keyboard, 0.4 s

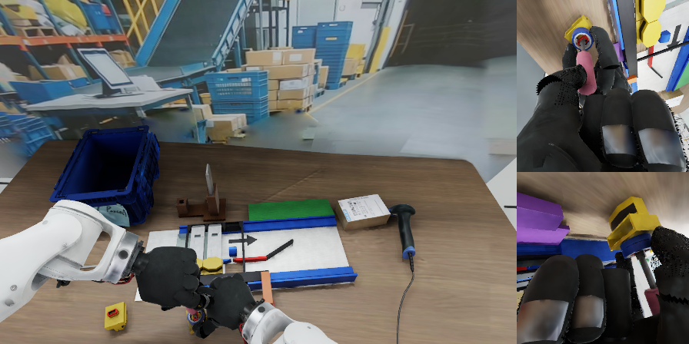R -135 638 203, -79 58 -22, 28 2 -96, 30, tips -16 -120 191, -12 -167 192, -19 -128 102, 4 -122 105, 16 -120 95. L -131 544 198, 7 97 -22, 95 0 30, 16, tips -11 118 192, -17 152 194, -21 118 118, -1 113 120, 10 115 110. Camera 684, 0 71 70, 100 1 0

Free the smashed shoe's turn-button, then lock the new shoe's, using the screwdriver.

R> x13 L> x16 index 1 -1 0
